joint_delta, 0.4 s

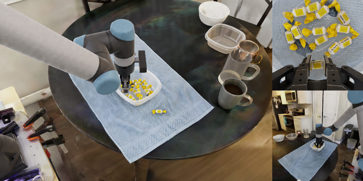R joints -195 -69 119 -139 -90 17, 519 4 41, -1 0 -100, -52 -85 0, 21. Camera 219 -508 768, 35 51 -79, 82 -57 0

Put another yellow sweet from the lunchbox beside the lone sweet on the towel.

R478439460597500417479
